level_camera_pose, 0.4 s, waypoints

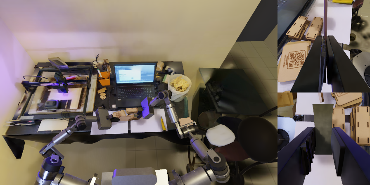R 12 1147 563, -51 86 -7, -8 4 100, 21. L -154 1143 524, 77 59 25, 31 1 -95, 2. Camera 1263, 1 83 56, 100 -1 0
R503787391449586493492504600021 L461786381577559525531501405002

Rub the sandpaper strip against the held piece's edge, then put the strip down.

R505792388457590496500504600017 L462785381577558525530500405000
